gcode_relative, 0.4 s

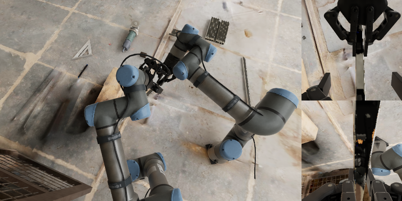R 416 48 430, -41 52 -75, -79 -61 1, 20. L 382 98 497, 29 -37 -88, -78 -63 0, 88. Camera -8 183 1269, 36 -7 -93, -19 -98 0

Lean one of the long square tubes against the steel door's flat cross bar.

T1 G91 G1 X-0.2 Y0.2 Z-0.3 A0.0 B0.0 C0.0 S0.1
T2 G91 G1 X0.1 Y0.5 Z-2.9
